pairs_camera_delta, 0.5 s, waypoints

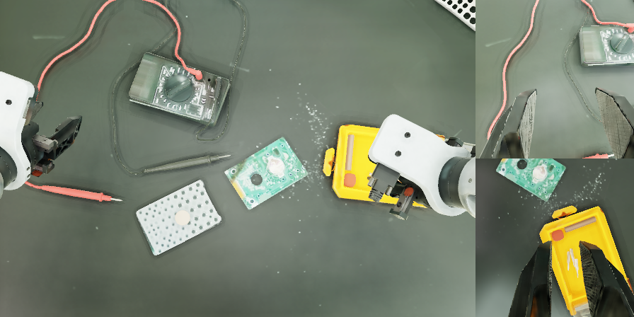R 161 15 614, -45 -9 89, 47 -87 15, 20. L -208 -53 624, 28 -51 81, 93 34 -11, 46. Camera 714, -2 -17 -98

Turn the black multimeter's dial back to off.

R: position x=+0 y=+0 z=+0 grip=-1 | L: position x=-26 y=+5 z=-22 rotation rx=+4.4 ry=+1.2 rz=+2.7 grip=+1
